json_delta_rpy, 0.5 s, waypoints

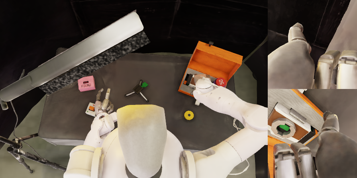R 467 -325 91, -7 -11 -99, -94 33 3, 92, tips -52 -52 199, -51 -160 195, -18 -80 97, 2 -80 89, 20 -86 80. L 408 192 136, 89 -45 6, 30 47 -83, 92, tips -55 53 197, -54 164 195, -16 78 99, 5 79 94, 23 83 83. Camera 9 25 1272, 34 2 -94, 3 -100 -1

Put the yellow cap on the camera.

{"right": {"position": {"x": -117.1, "y": 18.2, "z": 1.9}, "rotation": {"roll": 9.2, "pitch": -3.0, "yaw": 6.1}, "grip": 0.77, "thumb": {"thumb_x": 3.9, "thumb_y": -9.8, "thumb_z": 1.3}, "index": {"index_x": 4.2, "index_y": 10.5, "index_z": 2.4}}, "left": {"position": {"x": 0.0, "y": 0.1, "z": 0.1}, "grip": 1.00, "thumb": {"thumb_x": 0.1, "thumb_y": 0.3, "thumb_z": 0.1}, "index": {"index_x": 0.3, "index_y": -0.6, "index_z": 0.2}, "middle": {"middle_x": 0.0, "middle_y": -0.1, "middle_z": 0.1}, "ring": {"ring_x": 0.0, "ring_y": 0.1, "ring_z": -0.1}}}
